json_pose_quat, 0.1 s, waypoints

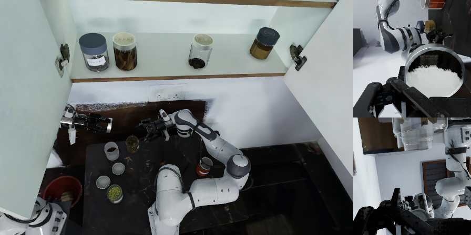R 394 -153 178, -32 93 -16, -95 -31 7, 87. L 374 -9 307, -1 -96 -27, 0 27 -96, 77. Camera -251 -199 1277, 57 -15 -81, -8 -99 12
{"right": {"position": [0.394, -0.153, 0.178], "rotation": [0.357, -0.603, 0.467, 0.538], "gripper": 0.087}, "left": {"position": [0.374, -0.009, 0.307], "rotation": [0.003, -0.002, -0.797, 0.604], "gripper": 0.077}}

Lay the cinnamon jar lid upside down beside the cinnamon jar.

{"right": {"position": [0.388, -0.136, 0.219], "rotation": [0.374, -0.573, 0.469, 0.559], "gripper": 0.088}, "left": {"position": [0.374, -0.015, 0.309], "rotation": [0.001, -0.003, -0.762, 0.648], "gripper": 0.060}}
